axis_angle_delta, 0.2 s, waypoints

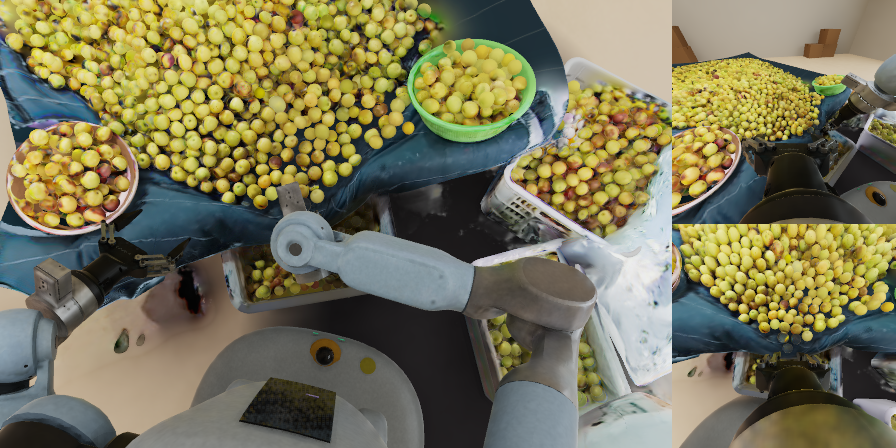R 390 106 415, 31 17 -94, 49 -87 0, 39. L 301 316 573, 78 -25 -58, -30 -95 0, 104. Camera 175 -23 1357, 24 5 -97, 21 -98 0

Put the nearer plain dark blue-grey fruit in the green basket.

right position: -0.1 0.3 -0.2; rotation: -0.24 0.97 -0.07 0.9; gripper: 3.9
